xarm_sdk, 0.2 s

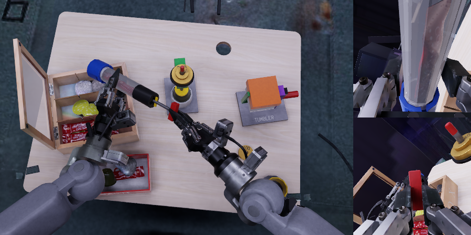R 461 29 239, 67 73 -10, 50 -55 -67, 14. L 568 181 172, 98 -17 -5, -10 -34 -94, 41. Camera 169 -5 1165, 29 3 -96, 9 -100 0
right.set_servo_cartesian([460.6, 29.0, 238.9, -98.2, -47.1, -36.6])
right.set_gripper_position(135)
left.set_servo_cartesian([568.1, 181.2, 171.8, -92.9, -20.5, -98.9])
left.set_gripper_position(391)

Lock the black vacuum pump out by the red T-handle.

right.set_servo_cartesian([463.1, 25.7, 236.6, -96.9, -55.8, -34.6])
right.set_gripper_position(0)
left.set_servo_cartesian([569.1, 186.9, 168.0, -93.5, -20.2, -97.9])
left.set_gripper_position(0)
